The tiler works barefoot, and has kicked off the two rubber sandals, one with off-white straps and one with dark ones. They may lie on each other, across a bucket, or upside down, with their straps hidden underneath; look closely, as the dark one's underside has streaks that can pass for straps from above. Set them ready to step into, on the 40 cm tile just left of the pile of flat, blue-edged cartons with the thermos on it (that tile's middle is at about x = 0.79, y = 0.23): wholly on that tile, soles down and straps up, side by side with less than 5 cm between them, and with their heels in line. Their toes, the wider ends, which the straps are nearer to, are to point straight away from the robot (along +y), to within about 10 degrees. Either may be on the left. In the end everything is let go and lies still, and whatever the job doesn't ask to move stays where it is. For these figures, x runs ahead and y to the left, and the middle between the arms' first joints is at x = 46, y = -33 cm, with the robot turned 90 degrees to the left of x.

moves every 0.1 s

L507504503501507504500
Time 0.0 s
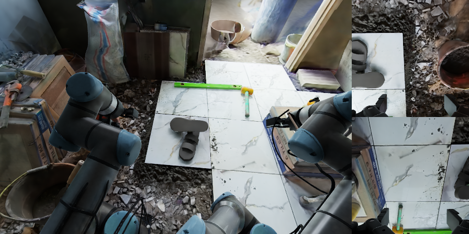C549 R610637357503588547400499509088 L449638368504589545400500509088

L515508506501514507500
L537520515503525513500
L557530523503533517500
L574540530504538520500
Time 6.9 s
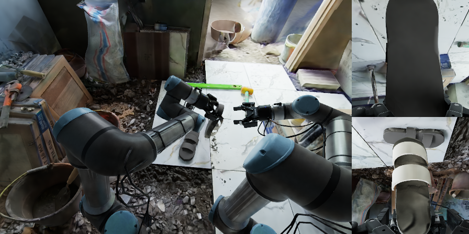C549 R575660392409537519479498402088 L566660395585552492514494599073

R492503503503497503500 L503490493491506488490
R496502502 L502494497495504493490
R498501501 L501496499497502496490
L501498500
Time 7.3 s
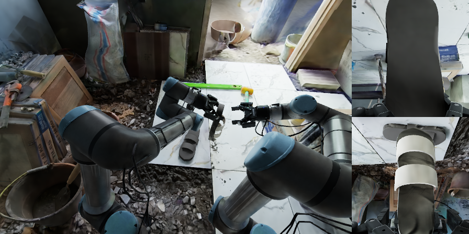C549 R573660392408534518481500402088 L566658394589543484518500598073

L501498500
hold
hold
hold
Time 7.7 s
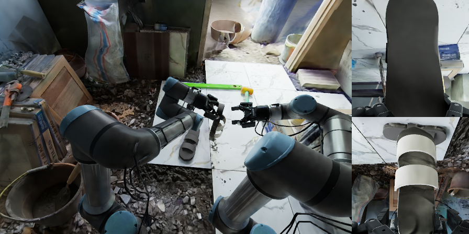C549 R573660393408534517482500402088 L566658394589542483519500598073

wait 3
R490506501500501500500
R479512502500502500500
R471515503
R466516504
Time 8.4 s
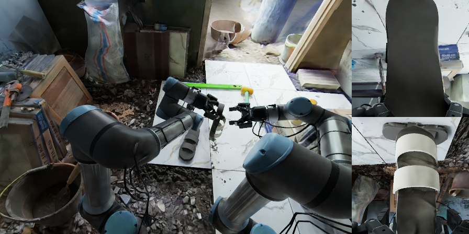C549 R569663393408534518480500402088 L566658394589542483519500598073

R466514504
R467513504
R470511504
R473510504
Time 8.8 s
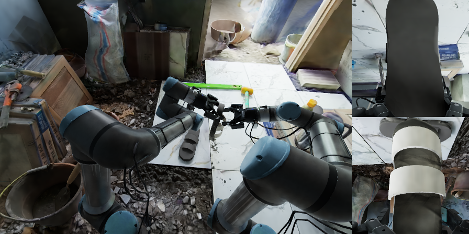C549 R562666395408534519480500402088 L566658394589542483519500598073

R480507503
R487505501
R492502500500500500470
R496501500500500500470
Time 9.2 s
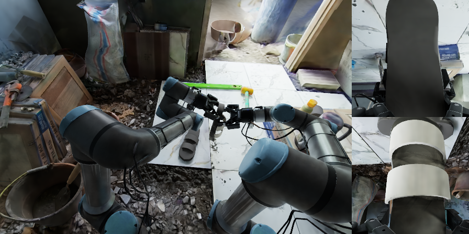C549 R558667395408534519480500402088 L566658394589542483519500598073

R498500499500500500470
hold
R499500500500500500481
R499500500500500500480
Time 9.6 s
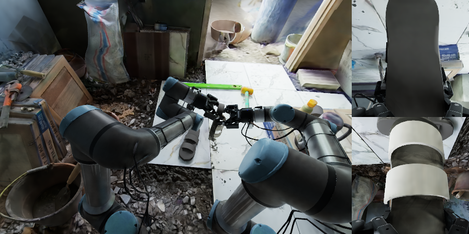C549 R558667395408534519480500402078 L566658394589542483519500598073

R499500500500500500480 L500500500500500500515
L500500500500500500515
L500500500500500500515
L500500500500500500515
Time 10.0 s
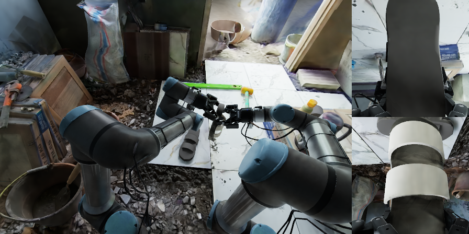C549 R558667395408534519480500402078 L566658394589542483519500598081

R512497498503500497490 L487494502500500500507
R524494496505500495490 L475488504
R538501495517497484490 L467489507494498507500
R549507495528494473490 L463492509487496513500
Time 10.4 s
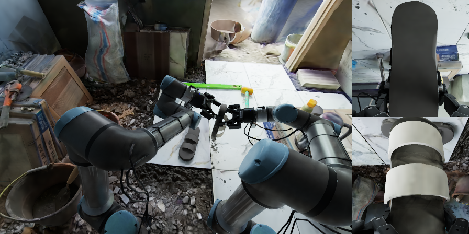C549 R562667395410538520481506402078 L562656395588543482519502598087

R556517496537489463490 L464505514478492523500
R559526496542485456490 L464517518470489531500
R562533496543480452490 L466533522465484539500
R563538497542477449490 L467545524462481545500
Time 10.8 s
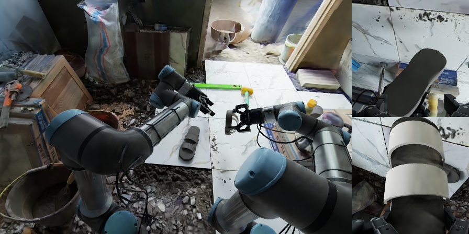C549 R573671393422557526496537407078 L555658398580556479510522597087

R563542497538473448490 L469558527463476549500
R564545498536471446490 L470566528464473551500
R564549498531467445490 L473573529468470553500
R564552498528465444490 L474577529471468554500
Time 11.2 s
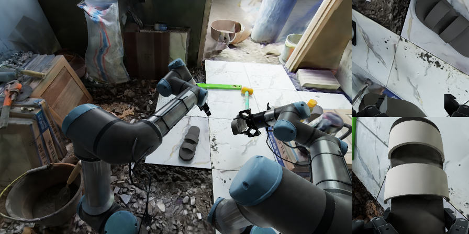C549 R588682392446578532537556426078 L548673405556578472476548585087

R564556498522463444490 L476582530476465555500
R563559498518461443490 L477586530480463556500
R563565498513459443490 L479592528486462556500
R562571497509458443490 L480597527490462556500
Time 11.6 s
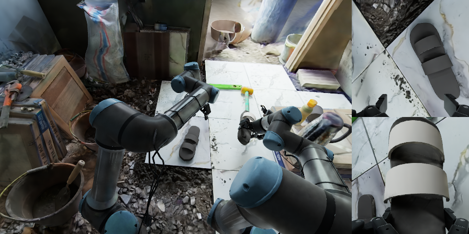C549 R605698391481592535584533458078 L542696413520592468428536559087

R559580497504461447490 L483593521495467549500
R555587497500465452490 L485588517498472541500
R542583497499475465490 L489571510500481528500
R530578497498484477490 L493555505500488518500
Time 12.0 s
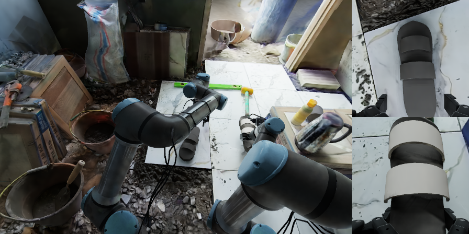C549 R618718391509594534599496486078 L539717417494594467408508538087

R518565497499491487490 L496536502500493510500
R510555498499496494490 L498522501500497505500
R505544498499498497490 L498513500
R503536499 L499507500
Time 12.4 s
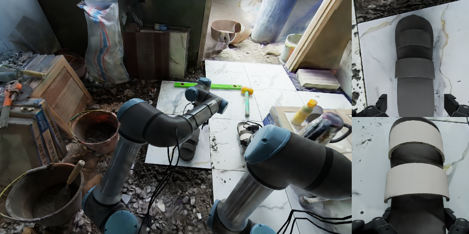C549 R622732390514593534599488491078 L538723418490594467406502534087

R502525499 L499504500
R501516499 L500503500
R501509499 L500502500
R501505499
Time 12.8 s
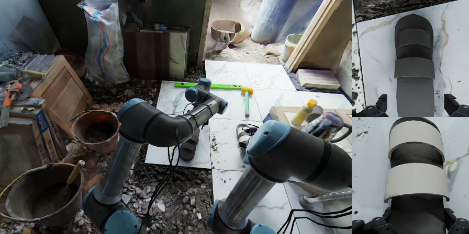C549 R622737390514593534599488491078 L538724418490594467406502534087

R501502499
R500501500
hold
hold
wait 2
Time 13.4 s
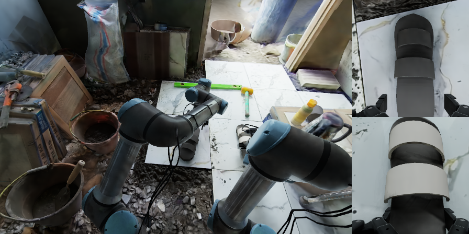C549 R622738390514593533599488492078 L538724418490594467406501534087

R500498500501500500514 L498511497
R500498501501500500510 L496522494500499499500
R500498501501500500510 L495529492
R500499500500500500510 L495533490
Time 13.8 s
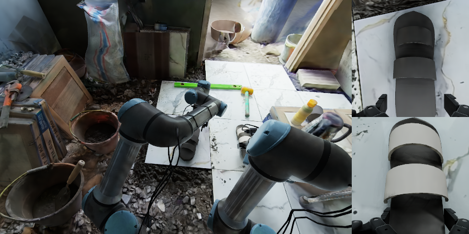C549 R622737390514593534599488491084 L537728417490594467406502534087

R498487495500500500507 L496533489
R497475490 L496533489
R495456484 L497530490
R494441480 L497527490
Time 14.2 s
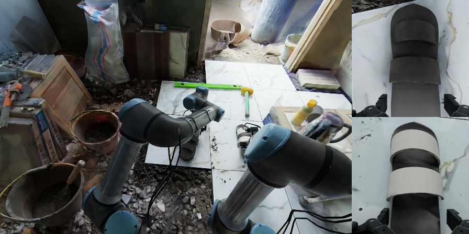C549 R621731388515593534599488491088 L536736414491594467406502533087

R497422481 L498519493
R500407483500501499500 L499512495
R504395487501501497500 L499507497500500500470
R507388490501501496500 L500504499500500500470
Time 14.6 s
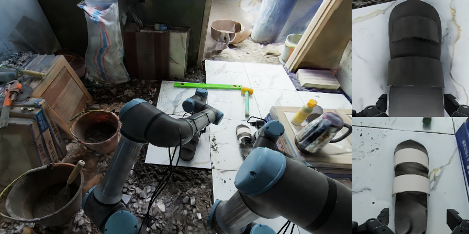C549 R621711385515593534599487491088 L536739413491594467406502533087

R510384493502502494500 L500502499500500500470
R512383494502502494500
R513382496502502493500 L500500500500500500481
R514382497502502493500 L500500500500500500481
